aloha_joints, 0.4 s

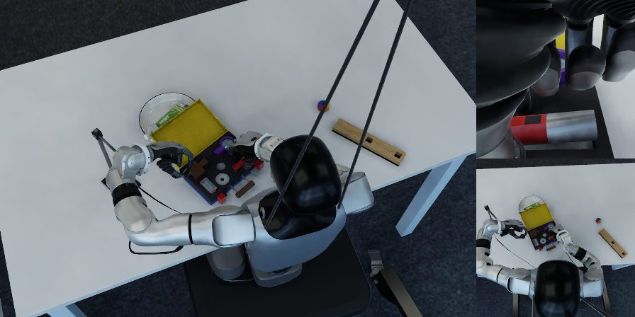R joints -27 -16 52 -10 -61 34 52, 281 29 46, -27 44 -86, 89 46 -5, 26, tips -40 74 129, -38 114 129, -32 75 77, -47 78 73, -57 80 60. L joints -32 75 -42 24 -29 -54 -60, 234 188 156, -57 -43 -70, 65 -76 -6, 22, tips 14 79 130, 12 114 130, 14 82 77, 29 84 75, 42 84 66. Camera -418 243 1305, 49 -14 -86, -28 -96 0
[-0.559, 1.311, -0.735, 0.416, -0.509, -0.939, -1.042, 0.26, 0.014, 0.079, 0.130, 0.012, 0.114, 0.130, 0.014, 0.082, 0.077, 0.029, 0.084, 0.075, 0.042, 0.084, 0.066, -0.467, -0.284, 0.914, -0.178, -1.068, 0.590, 0.909, 0.31, -0.040, 0.074, 0.129, -0.038, 0.114, 0.129, -0.032, 0.075, 0.077, -0.047, 0.078, 0.073, -0.057, 0.080, 0.060]

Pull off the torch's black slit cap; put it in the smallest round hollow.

[-0.559, 1.311, -0.735, 0.416, -0.509, -0.939, -1.042, 0.00, 0.014, 0.079, 0.130, 0.012, 0.114, 0.129, 0.014, 0.082, 0.077, 0.029, 0.084, 0.075, 0.042, 0.084, 0.066, -0.465, -0.286, 0.917, -0.189, -1.082, 0.599, 0.908, 0.37, -0.040, 0.075, 0.129, -0.038, 0.113, 0.129, -0.032, 0.075, 0.077, -0.047, 0.078, 0.073, -0.057, 0.080, 0.060]
